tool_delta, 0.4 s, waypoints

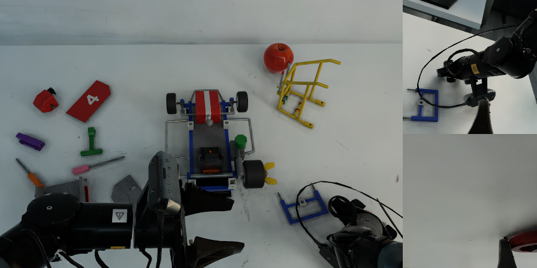R 346 669 213, 53 71 47, -67 0 75, 43. L 38 449 134, 97 23 6, 13 -28 -95, 61. Camera 684, 0 85 53, 100 0 0

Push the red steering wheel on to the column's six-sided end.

R482511460493506505457 L500500500500500500499
